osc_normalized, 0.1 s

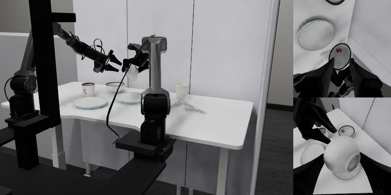R 485 43 168, 26 70 -67, 88 -46 -14, 96. L 484 123 178, 40 -79 -46, 73 -3 68, 39. Camera -818 -645 426, 88 40 -27, 42 -91 1

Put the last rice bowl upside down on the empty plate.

[-0.006, 0.003, -0.038, -0.121, -0.109, 0.104, -0.41, 0.054, 0.085, -0.045, 0.136, -0.127, -0.027, 0.36]
